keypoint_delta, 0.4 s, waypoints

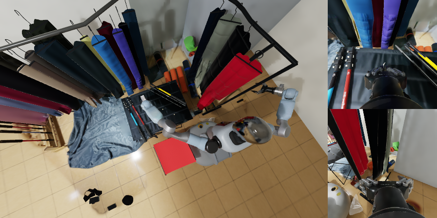R 958 1200 524, -65 59 48, 59 0 81, 104. L -238 1362 440, -22 84 49, 91 0 42, 8. Camera 1412, 0 97 23, 100 0 0

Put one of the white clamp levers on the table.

L489507508491500497506500504
